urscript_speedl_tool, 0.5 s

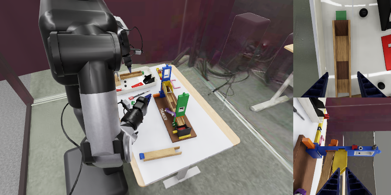R 16 678 661, 38 8 92, 4 -100 7, 12. L -125 747 990, 19 98 7, 36 0 -93, 51. Camera 821, 0 72 69, 100 0 0

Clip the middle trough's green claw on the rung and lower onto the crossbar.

speedl(in_tool([0.000, 0.000, 0.000, 0.00, 0.00, 0.00]), a=5) # right
rq_move(226) # right
speedl(in_tool([0.001, -0.001, 0.051, 0.02, 0.00, -0.01]), a=5) # left
rq_move(131) # left
